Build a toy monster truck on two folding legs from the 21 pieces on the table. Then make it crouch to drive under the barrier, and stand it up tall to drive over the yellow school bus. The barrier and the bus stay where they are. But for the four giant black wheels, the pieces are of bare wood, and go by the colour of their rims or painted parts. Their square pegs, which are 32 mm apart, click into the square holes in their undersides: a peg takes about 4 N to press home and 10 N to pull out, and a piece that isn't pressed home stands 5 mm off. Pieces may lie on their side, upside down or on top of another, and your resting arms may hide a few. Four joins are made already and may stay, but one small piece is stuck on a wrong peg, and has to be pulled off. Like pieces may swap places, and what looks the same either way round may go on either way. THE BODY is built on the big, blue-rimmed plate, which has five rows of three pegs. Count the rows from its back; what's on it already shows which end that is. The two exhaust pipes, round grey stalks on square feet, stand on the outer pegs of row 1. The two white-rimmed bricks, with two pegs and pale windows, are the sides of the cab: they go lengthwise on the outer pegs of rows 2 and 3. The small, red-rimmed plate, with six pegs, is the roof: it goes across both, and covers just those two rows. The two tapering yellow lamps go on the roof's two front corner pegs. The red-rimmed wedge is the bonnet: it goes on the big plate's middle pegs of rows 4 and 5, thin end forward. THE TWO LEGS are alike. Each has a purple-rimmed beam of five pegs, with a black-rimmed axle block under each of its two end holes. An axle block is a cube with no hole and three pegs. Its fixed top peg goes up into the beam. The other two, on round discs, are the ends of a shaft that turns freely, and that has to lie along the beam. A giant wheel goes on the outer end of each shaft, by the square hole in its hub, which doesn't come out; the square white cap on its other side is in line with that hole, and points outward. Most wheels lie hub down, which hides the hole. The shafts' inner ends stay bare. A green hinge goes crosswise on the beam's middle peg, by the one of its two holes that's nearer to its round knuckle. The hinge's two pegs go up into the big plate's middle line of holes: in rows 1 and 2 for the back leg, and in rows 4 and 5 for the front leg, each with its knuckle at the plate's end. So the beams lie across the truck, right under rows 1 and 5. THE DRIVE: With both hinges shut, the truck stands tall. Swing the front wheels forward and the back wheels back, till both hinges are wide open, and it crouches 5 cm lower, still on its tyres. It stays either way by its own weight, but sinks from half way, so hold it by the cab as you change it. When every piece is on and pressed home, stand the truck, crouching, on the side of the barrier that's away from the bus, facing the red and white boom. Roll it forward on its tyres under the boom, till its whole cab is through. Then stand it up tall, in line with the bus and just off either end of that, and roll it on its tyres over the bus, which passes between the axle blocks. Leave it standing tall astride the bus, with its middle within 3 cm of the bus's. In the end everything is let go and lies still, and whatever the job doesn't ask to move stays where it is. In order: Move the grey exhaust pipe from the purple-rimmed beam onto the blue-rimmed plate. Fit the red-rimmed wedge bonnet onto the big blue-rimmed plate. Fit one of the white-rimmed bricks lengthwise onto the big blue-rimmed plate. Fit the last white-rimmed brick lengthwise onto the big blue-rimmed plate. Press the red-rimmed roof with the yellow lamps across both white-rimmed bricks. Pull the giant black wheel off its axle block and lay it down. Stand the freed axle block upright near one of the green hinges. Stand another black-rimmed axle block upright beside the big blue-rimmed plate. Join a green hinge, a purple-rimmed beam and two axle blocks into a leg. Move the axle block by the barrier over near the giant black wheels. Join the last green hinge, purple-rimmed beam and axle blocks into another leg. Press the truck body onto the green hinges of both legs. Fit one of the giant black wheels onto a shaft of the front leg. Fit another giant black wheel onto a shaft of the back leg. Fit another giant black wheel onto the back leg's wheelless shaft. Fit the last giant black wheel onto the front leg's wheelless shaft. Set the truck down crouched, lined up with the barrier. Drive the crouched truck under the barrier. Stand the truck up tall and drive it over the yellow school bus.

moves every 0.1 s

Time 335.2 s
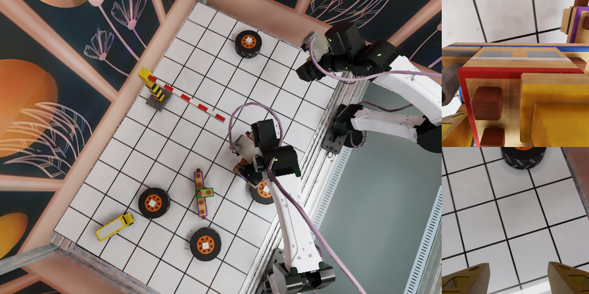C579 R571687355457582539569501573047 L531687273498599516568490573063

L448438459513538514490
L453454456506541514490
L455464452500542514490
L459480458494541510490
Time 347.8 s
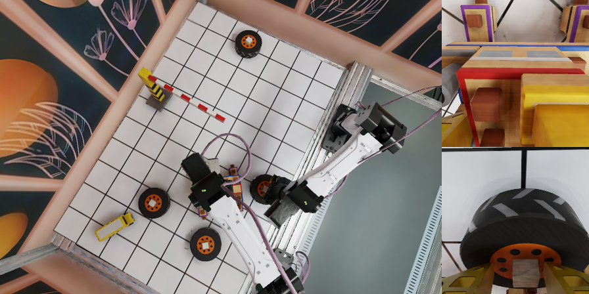C579 R544718254481597513454503411041 L500699249504600501599496511063

R493501497 L501503500
R495500497 L501503500
R497500497 L501503500
R498499498 L501502500
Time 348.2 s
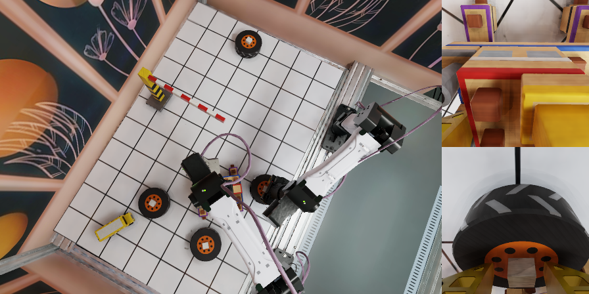C579 R543718254480597512453501412041 L500699249504600501599496511063

R498499499 L501503500
R499499499 L501503500
R499498499 L501503500
R499498499 L501503500
R499498499 L501503500
R499498499 L501503500
R499498499 L501503500
R499498499 L501503500
L501503500
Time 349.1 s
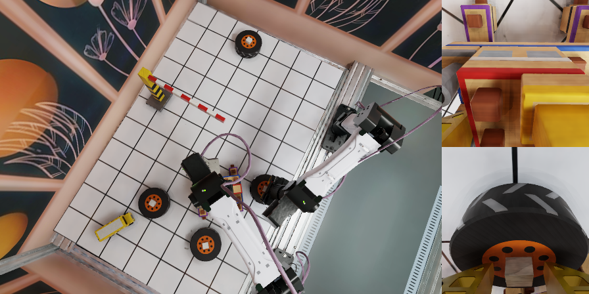C579 R543718253480597512453501412041 L500699249504600501599496511063

L501503500
L501503500
R501500501500500500468 L501503500
R501500501500500500468 L501503500
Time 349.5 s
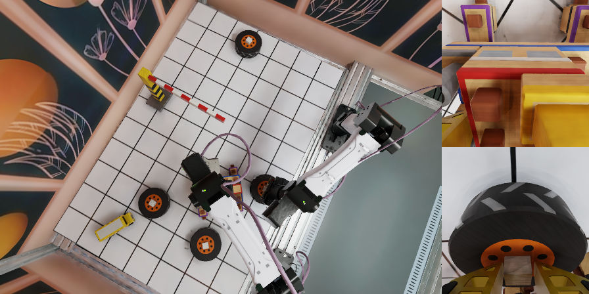C579 R543718253479597512453501412022 L500699249504600501599496511063

R501501501500500500483 L501503500
R501501501500500500490 L501503500
R501501501500500500490 L501503500
R501501501500500500490 L501503500
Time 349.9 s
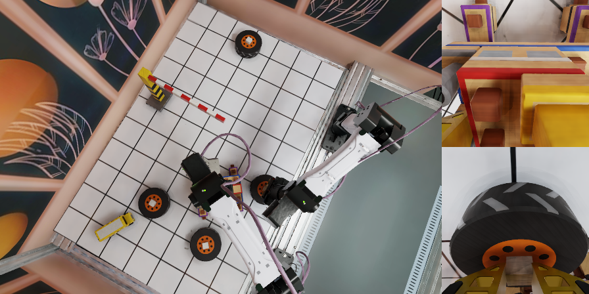C579 R543718253479597512453501412020 L500699249504600501599496511063

R501501501 L501503500
R501500501 L501503500
R501501501 L501502500
R501501501 L501503500
R501501501 L501503500
R501501501 L501503500
L501503500
L501503500
R508488504500501495490 L501503500
R516475507499503491490 L501503500
R517463521492512484490 L501503500
R515453534484522480490 L501503500
R513446542477531479490 L507489498499502497490
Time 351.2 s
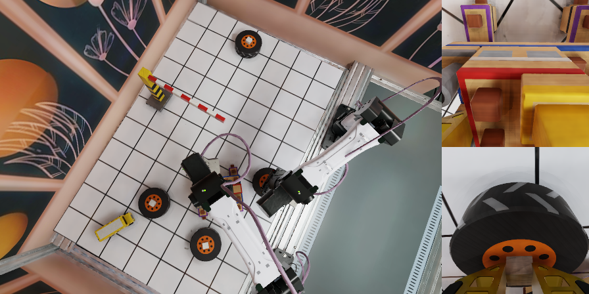C579 R544714259490599510446504416020 L500699249504600501599496511063

R515445544474535479490 L512475495498504494490
R521449536471535479490 L512461513508512494490
R525451530470535480490 L510448531518520495490
R524453524468535482490 L508451546528527499490
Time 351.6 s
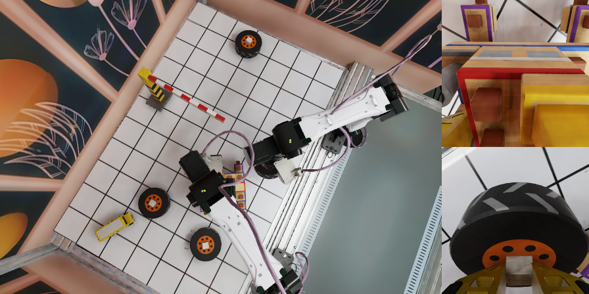C579 R543700280506599485416496446020 L501691253510599509600490501063

R522455521466535483490 L508460552532531501490
R515460518464534487490 L510474547530530502490
R508466517463533490490 L509476546530529504490
R501474519463532493490 L508485540528524506490
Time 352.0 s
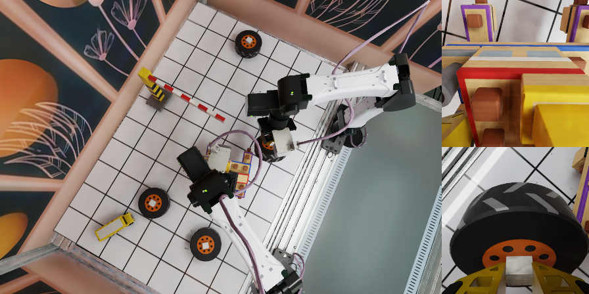C579 R543693295501590456402493482020 L503690262518595526596489474063

R493479521464531496490 L507490534525519506490
R488488523466529499490 L506494520518512505490
R483494525468527503490 L505492510512506504490
R483501523472523504490 L502491511510504503490
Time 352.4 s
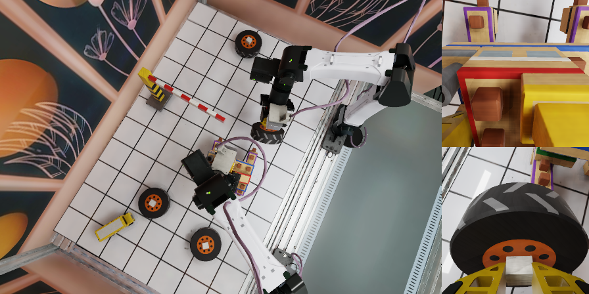C579 R542694309486576437401495516020 L505694263519593531593493464063

R484506521476520505490 L501491513509503502490
R490511512481515501490 L500490514508503502490
R497513505485510498490 L500490514508503502490
R497505497488506499490 L500490514508503501490
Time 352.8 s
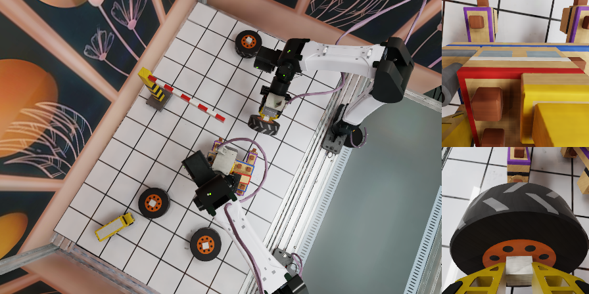C579 R542701316476570433405497530020 L506694263519593532593494464063

R496498493489504500490 L500490514508503501490
R494492492490503501490 L500490513508503502490
R494491492490503501490 L500491513508503501490
R495491492490503500490 L500491512507502501490
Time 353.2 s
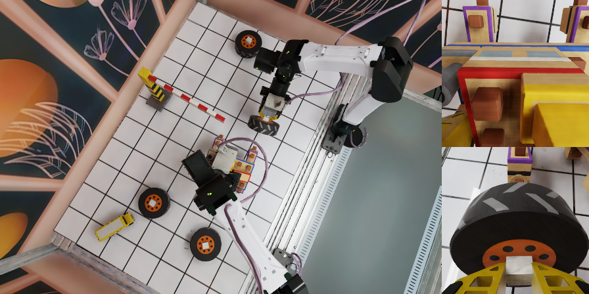C579 R542702316476569432405498531020 L505694265519592535592496462063

R495491492491503500490 L500492507504501501490
R496492493492503500490 L500494501
R497492494493502500490 L499496496
R498494496495501500490 L498496495
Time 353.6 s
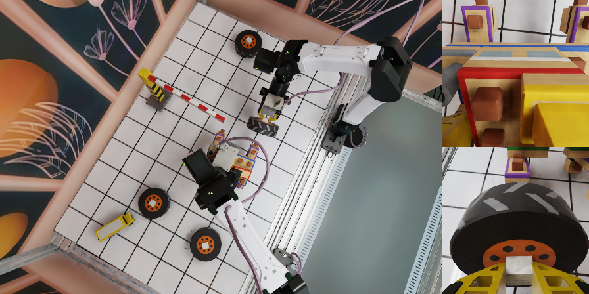C579 R541701315474564428406499534020 L506693267519590539592497460063

R499496498 L498496495
R500497499 L498496495
R500497500 L498496496
R501498500 L498496497
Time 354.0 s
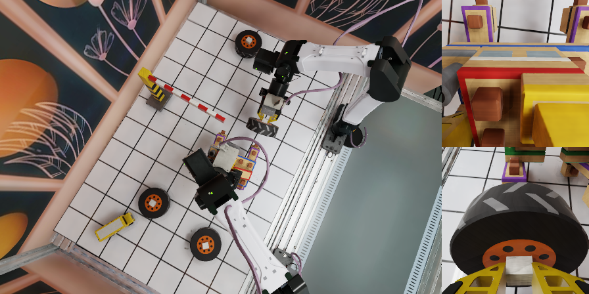C579 R541701314474563427406500534020 L506693266520591537592496460063

R501498501 L498496498
L498496499
L498497500
L499498500
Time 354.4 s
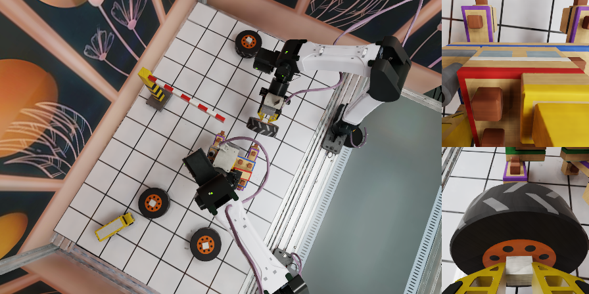C579 R541700314474563427406501534020 L506693266519591537592497461063

L499498500
hold
L500502500
L500505500
L500506500
L500509500
L500512501
L500513500
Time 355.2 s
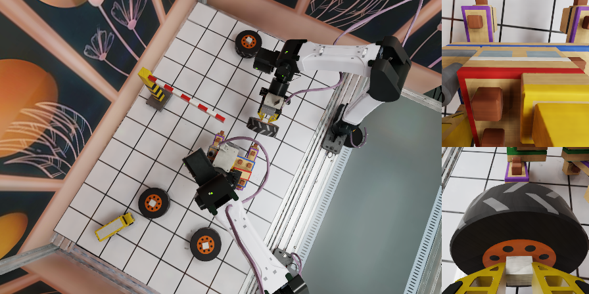C579 R541700314474563427406501534020 L506693266519591537592497461063

L500512500
L500510500
L500508501
L500508500
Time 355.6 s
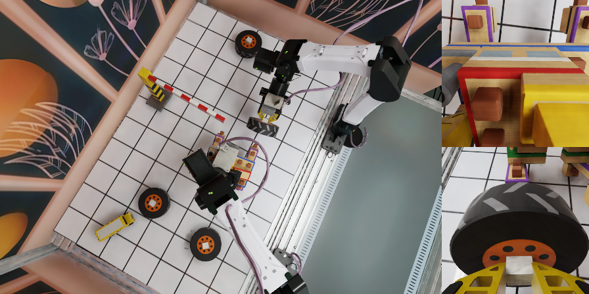C579 R541700314474563427406501534020 L506694266519591537592497461063

L500508500
L501507500
L501507500
L500507500
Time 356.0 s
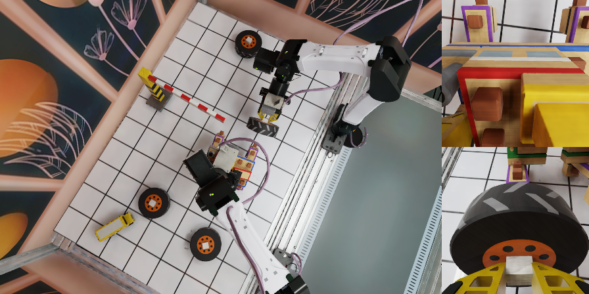C579 R541700314474563427406501534020 L506694266518591538592498462063

L500507500
L500507500
L500500500500500500490
hold
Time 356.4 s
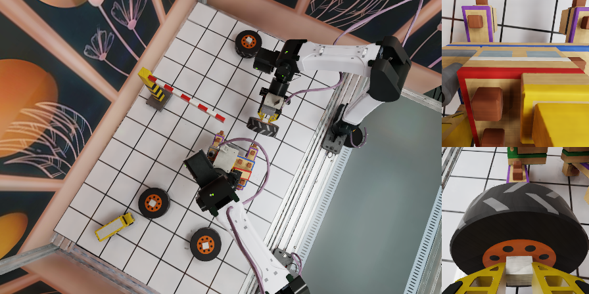C579 R541700314474563427406501534020 L506694266518590539592498462063

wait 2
L500506496497500499490
L500512492494499499490
L501517488492499498490
L502523485489499497490
L502523485489499497490
L502522485489499498490
L503522485489499498490
L502522485489499497490
L502522485489499498490
L502522485489499498490
L502522485489499497490
L502522485489499497490
R491505493498501504490 L502522485489500498490
R482509487496502507490 L502522485489499498490
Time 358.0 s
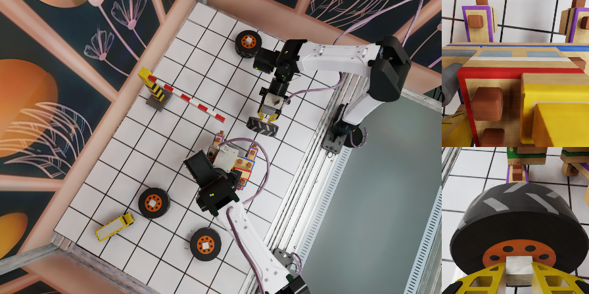C579 R540701314473563427406499534020 L506694266518590539592498462063

R486515481495501505490 L502522485489499498490
R496519475493500500490 L502522485489500497490
R500514480494500499490 L502522485489499497490
R499508487494501499490 L502522485489499498490
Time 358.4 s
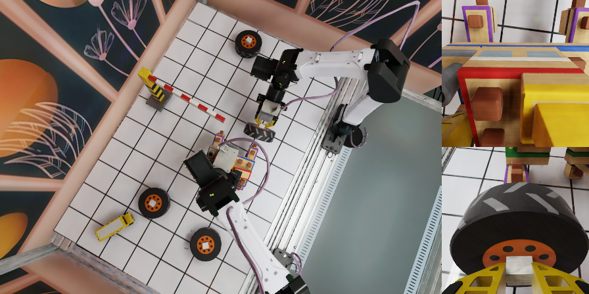C579 R539705310473562427406498533020 L506694266518590539593498462063

R498504492495502500490 L502522485489500497490
R499503492495501500490 L502522485489499497490
R500503491495501499490 L502522485489499498490
R501503491495501499490 L502522485489499498490
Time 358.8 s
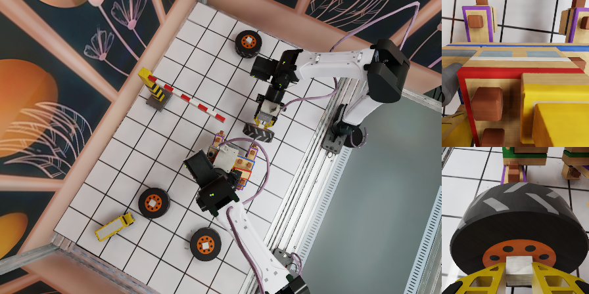C579 R538705310472561426406498534020 L506694266518590539593498462063

R501503492495501499490 L502522485489499497490
R500501495497500500490 L502522485489499497490
R499500498 L502522485489499498490
L502522485489499498490
